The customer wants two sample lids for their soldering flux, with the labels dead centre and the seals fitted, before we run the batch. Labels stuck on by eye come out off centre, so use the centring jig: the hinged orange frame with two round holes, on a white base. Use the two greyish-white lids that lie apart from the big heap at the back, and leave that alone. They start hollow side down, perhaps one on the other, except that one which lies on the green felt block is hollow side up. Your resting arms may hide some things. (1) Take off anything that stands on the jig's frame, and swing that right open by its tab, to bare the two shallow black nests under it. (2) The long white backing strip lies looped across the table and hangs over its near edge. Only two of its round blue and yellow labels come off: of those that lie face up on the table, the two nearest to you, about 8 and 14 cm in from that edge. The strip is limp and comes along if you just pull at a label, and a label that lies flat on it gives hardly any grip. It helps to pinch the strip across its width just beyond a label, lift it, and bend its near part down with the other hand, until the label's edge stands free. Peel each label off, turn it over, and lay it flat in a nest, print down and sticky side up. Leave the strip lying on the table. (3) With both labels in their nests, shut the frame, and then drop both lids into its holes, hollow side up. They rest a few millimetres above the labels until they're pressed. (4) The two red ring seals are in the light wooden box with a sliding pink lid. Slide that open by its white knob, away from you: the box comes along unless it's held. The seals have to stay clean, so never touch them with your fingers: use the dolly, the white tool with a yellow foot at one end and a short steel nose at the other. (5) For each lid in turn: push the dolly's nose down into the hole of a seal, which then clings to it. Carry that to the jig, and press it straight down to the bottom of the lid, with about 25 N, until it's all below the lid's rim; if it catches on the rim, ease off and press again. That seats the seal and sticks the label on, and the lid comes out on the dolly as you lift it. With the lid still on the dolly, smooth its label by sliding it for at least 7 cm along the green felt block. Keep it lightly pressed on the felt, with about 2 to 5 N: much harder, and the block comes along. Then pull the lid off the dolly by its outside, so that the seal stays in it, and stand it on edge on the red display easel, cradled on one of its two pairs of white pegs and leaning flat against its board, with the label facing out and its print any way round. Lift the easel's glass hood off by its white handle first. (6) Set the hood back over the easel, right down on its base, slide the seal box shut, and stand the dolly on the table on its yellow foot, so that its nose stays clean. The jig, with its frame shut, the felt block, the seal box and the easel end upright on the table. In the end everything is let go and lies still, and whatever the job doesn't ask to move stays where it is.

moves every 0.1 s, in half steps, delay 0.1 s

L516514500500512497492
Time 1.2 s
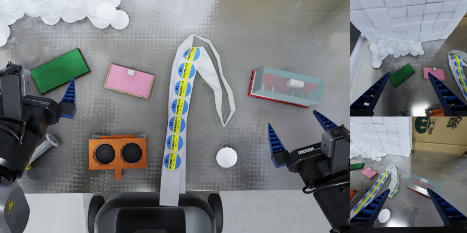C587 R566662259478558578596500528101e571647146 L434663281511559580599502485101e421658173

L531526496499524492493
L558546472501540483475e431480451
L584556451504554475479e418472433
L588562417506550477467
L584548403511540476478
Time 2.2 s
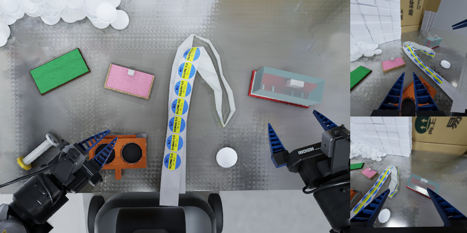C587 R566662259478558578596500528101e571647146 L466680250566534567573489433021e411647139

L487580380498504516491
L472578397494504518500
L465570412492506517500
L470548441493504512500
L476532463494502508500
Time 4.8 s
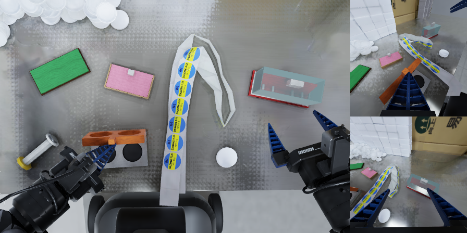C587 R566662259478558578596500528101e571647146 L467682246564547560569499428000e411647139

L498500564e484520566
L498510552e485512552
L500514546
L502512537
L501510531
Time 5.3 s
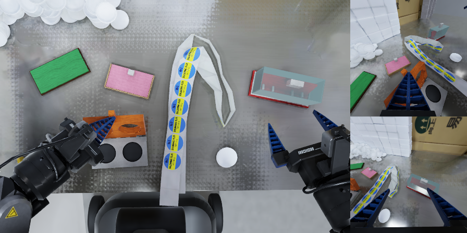C587 R566662259478558578596500528101e571647146 L466684260564547561569500428000e409652154

L497486508
L494462485
L501454476523514510514
L511460476544526522506
L521480470551530522506
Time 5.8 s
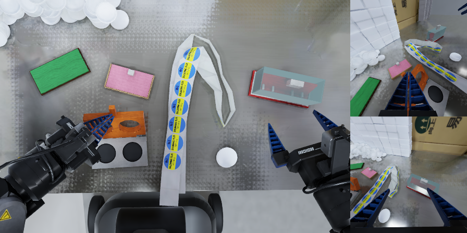C587 R566662259478558578596500528101e571647146 L466678260565544561566507425003e407651154

L525492469552532521500
L518510464534518502512
L514514460518508481509
L513506467484494449514
L516488482459484422510
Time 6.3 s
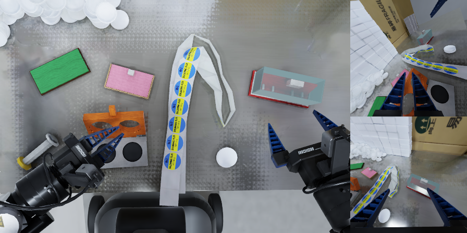C587 R566662259478558578596500528101e571647146 L471676251576522561551536422018e404647146

L518476499450482415512
L517476508444482416507
L525484517441482420510
L534494519436482422507
L548512520431480426510
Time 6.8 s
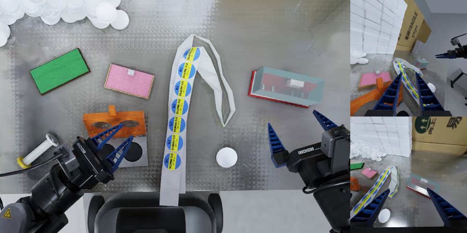C587 R566662259478558578596500528101e571647146 L477671252571497570561453436036e415651143

L556528519427480430507
L566538519424476435511e507506511
L570542522422474441508e488510531
L571538526429476454512
L564532535438474469508
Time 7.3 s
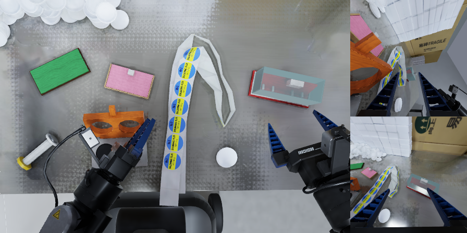C587 R566662259478558578596500528101e571647146 L490680259553513584522402501053e419653149

L570534534441490497512
L576538529444506520509
L565538508453532550512
L561534484461552566508
L530524465471566576505
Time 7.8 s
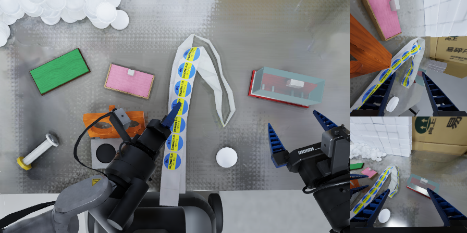C587 R566662259478558578596500528101e571647146 L504692264547559566537420547072e411651191

L513512454475572577500
L491502447479572572500
L484496439478574567500
L480496431473570560500
L484498426470564555500
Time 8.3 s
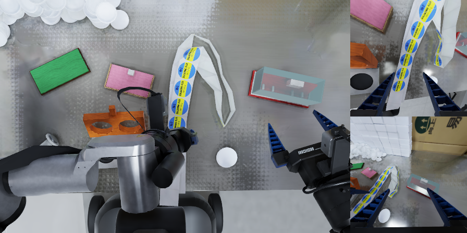C587 R566662259478558578596500528101e571647146 L504697248522596520596475513075e423631226

L493504441476544537500
L501506457483526522500
L497506478491512511500e527482508
L499502494e509484507
L496500505
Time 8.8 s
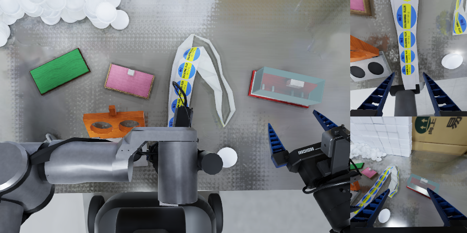C587 R566662259478558578596500528101e571647146 L503697236501600500599499486075e438624232

hold
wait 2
L499520502505498507506
L498538503510498513506
L500548500510500516509
Re517488491 L499550502512500514506e542500495
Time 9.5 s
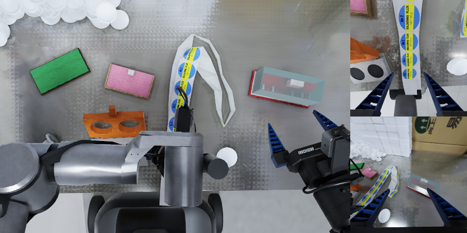C587 R566662259478558578596500528101e572647146 L503702237495600505599506487081e441624231

R492506501506488489500e518484484 L500540500507500508500e525498497
R483514502510474480500 L499530502
R473526499519460469492 L499518502502500501473
R467532497529450457492 L500510497500500500473
R466538488529450454489 L498506499500500500465
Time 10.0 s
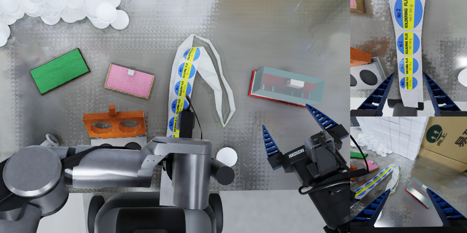C587 R561664260470553580584476548096e574643142 L503710237490599509599511488068e446625230

R468538485529454454493 L497504500499500502478
R467534477529456457488 L496504499499500502488
R465534470526456460491 L496502499500500503489
R455530460525456469483 L496502499502500501489e501490506
R444526451524454479487 L496504499e501488506
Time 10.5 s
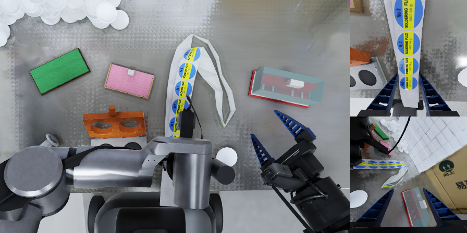C587 R552671255455545578539432562077e577637134 L503710237490599509599511488051e447624230

R421514433511456511478 L495486496
R401502419498458539483 L495468493
R406492422482472565479 L501444493
R420488430467484584487 L503432490
R440490443458494586484 L503426490
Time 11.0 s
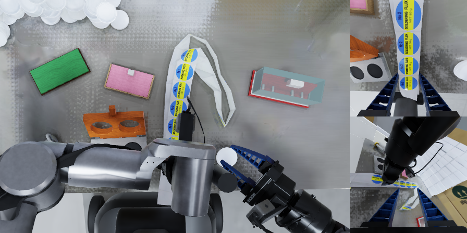C587 R530671237422522558537442572044e575636132 L502703235489599509599512488051e446620233

R453494453452502584490 L503428490
R465496460447504583487 L503428490e501442521
R472498465444504581491 L503428490e503432522
R479504471441502578487 L501442498
R481506472440500577491 L501458498
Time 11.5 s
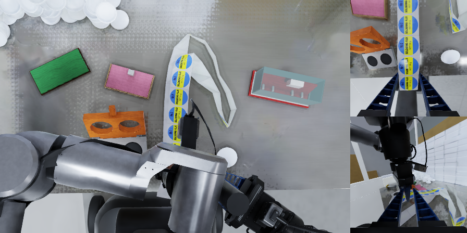C587 R520668227419489557557509582024e567640132 L502687232490599509599511488051e446609237

R481512475435500573493 L500478497
R481516475433498572500e498490486 L501492498e504462508
R482520478430496567500e508484486 Le505460507
R477526474427490564500 L498498506
R476518476430490557500
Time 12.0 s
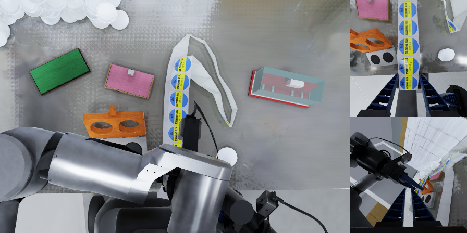C587 R516671221433476570517587546014e565639128 L503681232490599509599511488051e446601239

R473516476433488549500
R479508481453490531500
R484504485471494518500 Le503480502
R492500491485498509500e499492492 Le503480502
R497500495 L498498503
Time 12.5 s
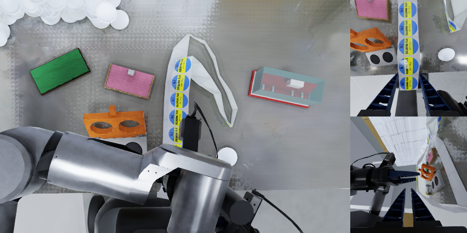C587 R511674217434486574485599505014e568634125 L503681231490599509599511488051e447600239

hold
hold
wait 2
R490508510
R480514520497500500500
R478518518
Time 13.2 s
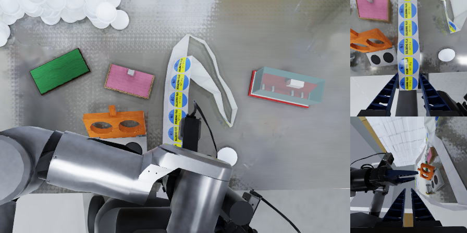C587 R510675218434488574484599503014e567634125 L503681232490599509599511488051e447599239

R481522511498498499500
R488524506
R492522504
R494514501
R497506500
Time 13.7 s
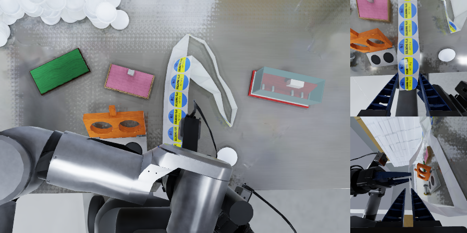C587 R507680220434489574485599501013e565638128 L502681232490599509599511488051e447599239

R493500505
R489496511
R485494513
R486494512
R491496508
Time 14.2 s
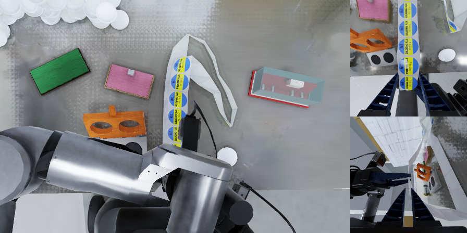C587 R505680222434489574485599501013e565639128 L502681232490599509599512488051e447599239

R493498505
R496498502500500500486
R496500502500500500486
hold
hold
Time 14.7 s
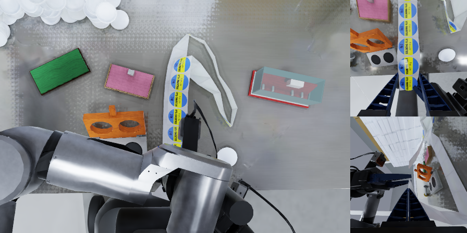C587 R504680223434489574485599501000e565639129 L502681232490599509599512488051e447599239

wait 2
R500490497
R502482497
R515480484
R527486473
R532496469
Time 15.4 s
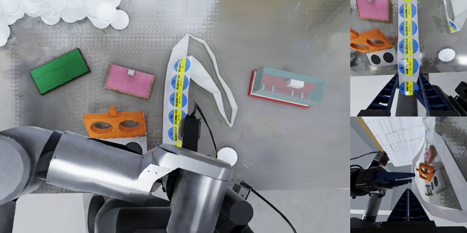C587 R505677222434488574485599502000e566637127 L503681232490599509599511488051e447599239

R528500471
R518502484
R511504493
R504500498
hold
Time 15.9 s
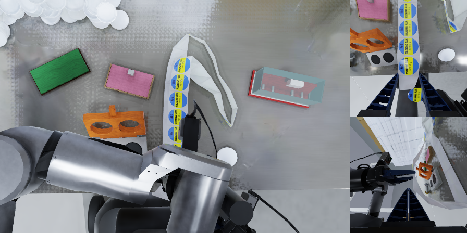C587 R510676217434489574485599501000e568634125 L503681232490599509599511488051e447599239

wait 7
R522500497
R542500495503498500500
R547504496513496487500
R538504500523494477500
R523504506534492466500 L498520509
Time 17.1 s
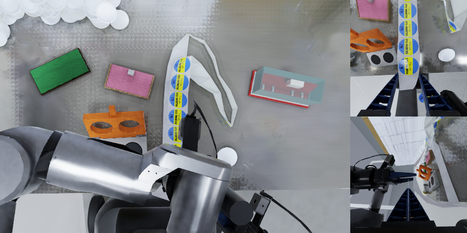C587 R517676216432488572490599508000e571633126 L503681232490599509599511488051e447599239

R511504509542490459500 L495540516
R504502511545490459500 L491560521
R504502511545490459500 L492572527
R505502509545490459500 L491576528
R505502509545488459500 L490576525
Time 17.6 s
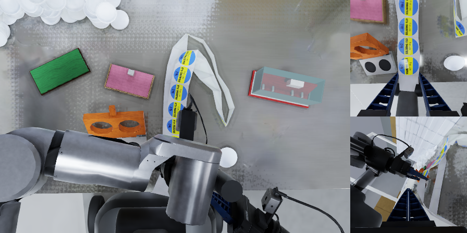C587 R520677217422489561523586545000e574636130 L502694237490599510599511487051e446605238

R504500511545488459500 L492564517
R503500512546490457500e503506510 L493554509
R503500510546490457500e502504507 L498542503
R504500511545490459500 L500536500
R504500511545490459500 L500520500
